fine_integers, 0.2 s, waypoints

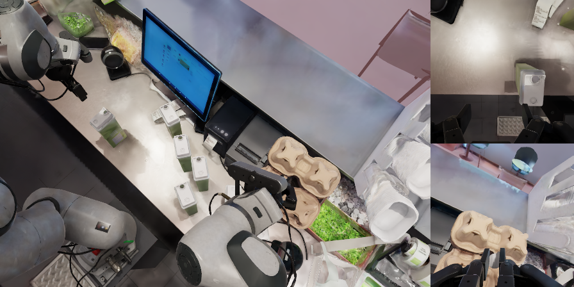R 410 -29 401, 82 -9 -57, 18 -89 41, 17. L 239 658 286, 0 0 -100, 0 -100 0, 71. Camera 155 -29 1106, 28 26 -92, 67 -74 0
41045,-2935,40121,24963,5131,12768,1735,23874,65834,28564,-31388,-62,7,7094

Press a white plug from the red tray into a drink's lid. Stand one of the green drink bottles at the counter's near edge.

43304,8330,36524,23320,7627,12430,12,23888,65817,28563,-31354,-80,-28,7107
